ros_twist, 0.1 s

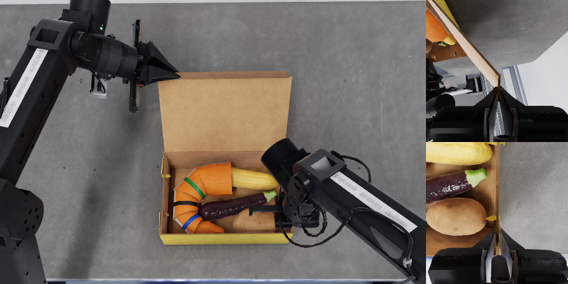R 210 -155 68, -1 0 -100, 2 -100 0, 5. L 433 69 244, 13 -82 -56, 98 2 21, 3. Camera -15 -15 848, 46 2 -89, 2 -100 -1

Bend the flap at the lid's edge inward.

right_twist: {linear: {x: -0.002, y: -0.010, z: -0.004}, angular: {x: -0.03, y: 0.01, z: 0.00}}
right_gripper: {position: 0.000}
left_twist: {linear: {x: -0.045, y: -0.003, z: 0.011}, angular: {x: -0.03, y: -0.75, z: 0.00}}
left_gripper: {position: 0.000}
